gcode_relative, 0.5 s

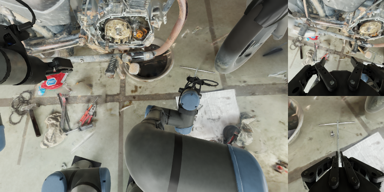R 595 -328 81, 47 -12 -88, -17 -98 4, 9. L 412 176 521, 36 19 -91, 52 -85 2, 88. Camera 279 -199 918, 26 16 -95, 23 -97 -10

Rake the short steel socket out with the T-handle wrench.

T1 G91 G1 X23.6 Y79.8 Z-36.7 A-0.6 B-9.9 C-8.0 S0.0
